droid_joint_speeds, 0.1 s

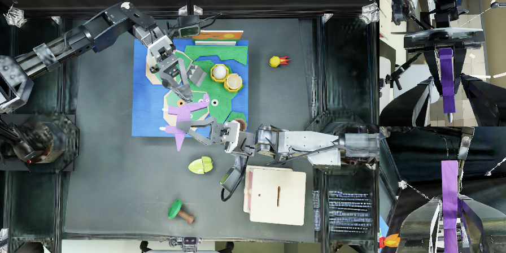R joints -1 -12 38 16 -30 -100, 36 14 322, 13 99 3, 6 -3 100, 16. L joints 39 19 -1 -90 90 15, 99 2 318, -79 -62 1, 3 -3 100, 32. Camera 6 -14 861, 5 2 -100, 0 -100 -2

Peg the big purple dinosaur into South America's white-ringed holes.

[0.00, 0.00, 0.00, 0.00, 0.00, 0.00, 1.00, 0.10, 0.01, -0.01, 0.03, 0.10, 0.00, 0.46]
